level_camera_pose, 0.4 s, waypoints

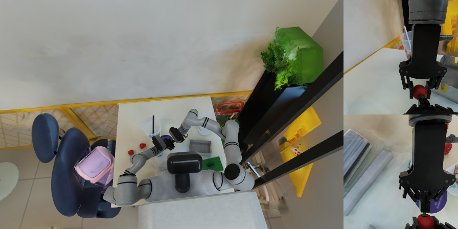R 9 1169 511, -25 97 1, -58 -16 80, 31. L -18 1166 490, 63 53 56, 58 15 -80, 4. Camera 1277, -2 85 52, 100 2 0
R502792378475597501442484580031 L495791373563553556558515420004

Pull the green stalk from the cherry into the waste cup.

R502792378475597501442484580000 L491790370563553556558515420000
